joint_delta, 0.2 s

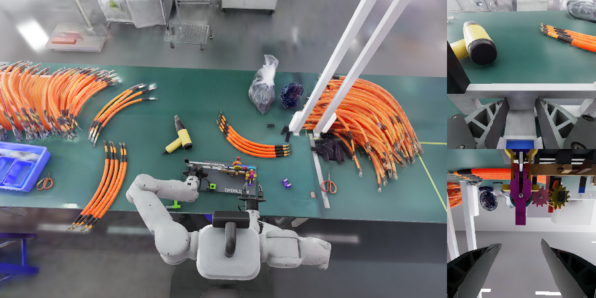R joints -88 -41 21 -117 -163 18 73, 374 -136 161, 100 -4 2, 4 100 1, 59. L joints 12 -50 46 -95 -102 -34 42, 526 191 40, 86 -5 -50, -6 -100 0, 33. Camera -104 26 1395, 48 0 -88, 3 -100 1

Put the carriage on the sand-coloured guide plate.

R500500500500500500500499 L502488496497499498512467
